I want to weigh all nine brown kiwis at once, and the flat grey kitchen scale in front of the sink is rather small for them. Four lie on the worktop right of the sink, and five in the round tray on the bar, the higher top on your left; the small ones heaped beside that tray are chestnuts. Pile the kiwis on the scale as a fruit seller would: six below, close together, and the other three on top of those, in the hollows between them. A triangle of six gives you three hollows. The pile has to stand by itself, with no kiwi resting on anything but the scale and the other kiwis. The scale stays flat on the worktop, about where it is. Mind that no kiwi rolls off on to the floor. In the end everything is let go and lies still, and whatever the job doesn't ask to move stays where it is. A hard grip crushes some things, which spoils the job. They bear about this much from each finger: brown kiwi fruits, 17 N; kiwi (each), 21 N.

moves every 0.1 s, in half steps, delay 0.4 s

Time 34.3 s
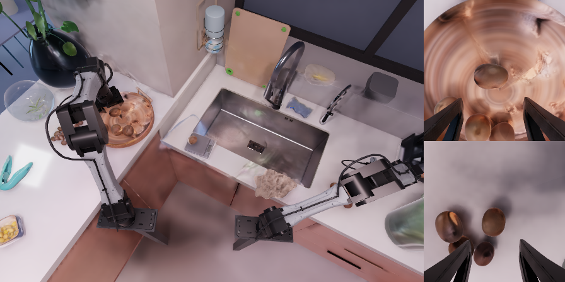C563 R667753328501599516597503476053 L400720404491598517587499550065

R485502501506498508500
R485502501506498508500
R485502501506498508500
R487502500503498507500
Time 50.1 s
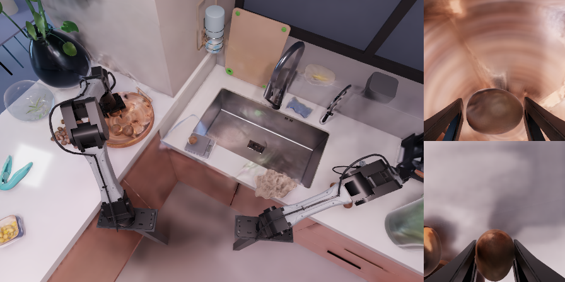C563 R668767331505598517599497487039 L398734406491598516586500551065

R498444501
R496422500
R474398510500494500500
R450386515500488500500
R420414522499486503500
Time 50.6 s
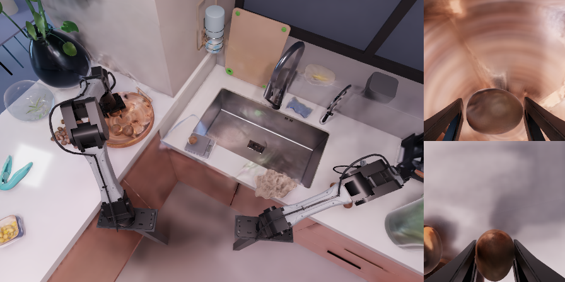C563 R668765331504598517599498487039 L398734406491598516586500551065

R397452526498484505500
R390488525496484511500
R421510515495488509500
R433510516498490505500
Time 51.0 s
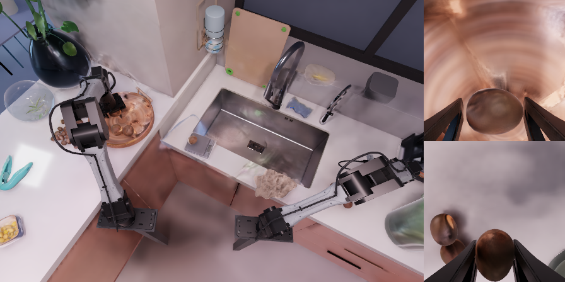C563 R667749332508598519599494489039 L398734406491598516586500551065

R432506519500492500500
R415500522500490500500
R438498523502492499500
R443500525501494497500
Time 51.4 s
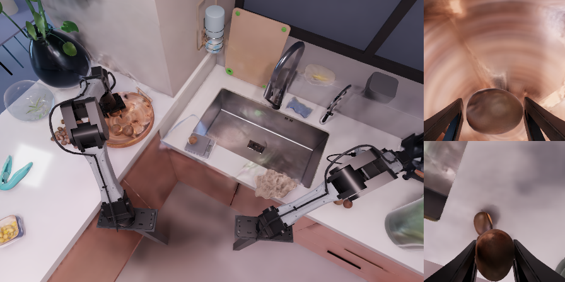C563 R652743336503598518600498497039 L398734406491598516586500551065

R440504522501496497500
R417508522498494501500
R435506517
R439506520499496498500
